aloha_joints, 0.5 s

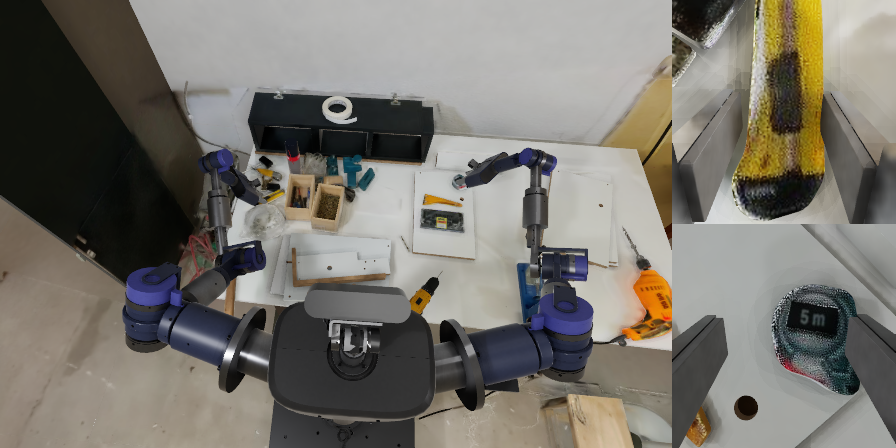R joints 143 -55 -93 -49 49 86 -49, 741 -422 95, 35 37 -86, 73 -68 1, 51. L joints 38 93 -122 -66 -3 103 59, 638 376 24, 18 -43 -88, -82 -56 11, 35. Camera -189 19 1314, 49 3 -87, 7 -100 0
[0.671, 1.618, -2.125, -1.148, -0.045, 1.806, 1.024, 0.39, 2.504, -0.968, -1.627, -0.851, 0.850, 1.496, -0.860, 0.57]

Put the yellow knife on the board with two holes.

[0.658, 1.618, -2.119, -1.172, -0.042, 1.841, 1.013, 0.16, 2.502, -0.968, -1.630, -0.848, 0.846, 1.498, -0.858, 0.56]
